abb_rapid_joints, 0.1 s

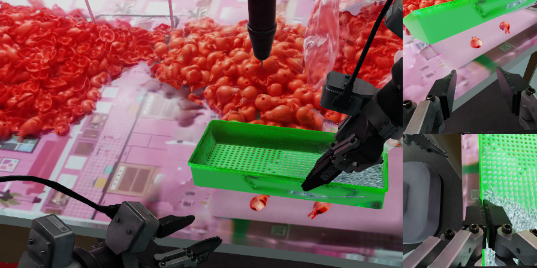R joints -124 -49 62 78 75 1 -65, 480 -168 74, -15 58 -80, 98 2 -18, 5. L joints 73 -68 5 -126 -15 35 -10, 422 -45 25, 76 -50 -41, -55 -84 0, 43. Camera -83 -221 708, 68 22 -70, 24 -97 -7
T_ROB_R: MoveAbsJ [-124.2,-48.7,61.8,77.9,74.9,1.5,-65.2], vmax, fine, tool0;
T_ROB_R: g_MoveTo 5.2;
T_ROB_L: MoveAbsJ [72.6,-67.8,5.4,-125.8,-14.9,34.7,-9.7], vmax, fine, tool0;
T_ROB_L: g_MoveTo 43.3;

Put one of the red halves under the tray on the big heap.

T_ROB_R: MoveAbsJ [-127.1,-52.3,63.0,70.2,78.2,-0.4,-73.0], vmax, fine, tool0;
T_ROB_R: g_MoveTo 0.0;
T_ROB_L: g_MoveTo 42.0;
